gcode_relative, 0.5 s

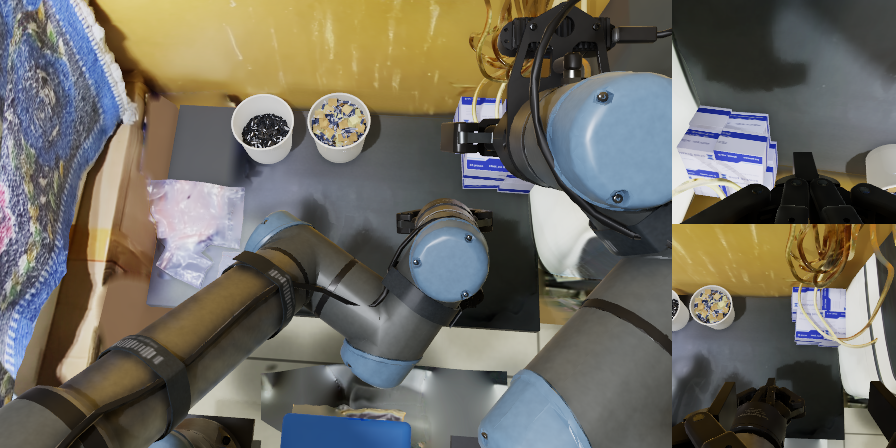R 371 -143 442, 46 0 -89, 4 -100 2, 88. L 378 -110 178, 47 -8 -88, -5 99 -12, 0. Camera 69 -3 1028, 32 5 -95, 8 -100 -3

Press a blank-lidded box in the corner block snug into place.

T2 G91 G1 X24.9 Y-9.3 Z-13.7 A-9.1 B3.0 C10.7 S0.2
